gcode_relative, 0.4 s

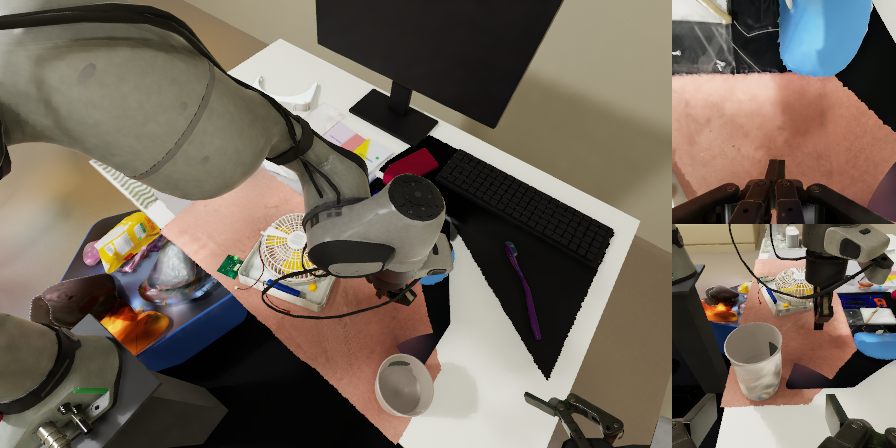R 350 -327 175, 7 82 -57, 100 -9 0, 88. L 461 -72 36, 2 0 -100, -11 -99 0, 3. Camera 208 -137 715, 42 30 -86, 58 -81 0

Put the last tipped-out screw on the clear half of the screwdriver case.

T2 G91 G1 X-0.1 Y0.0 Z0.6 A0.0 B0.0 C0.0 S0.2
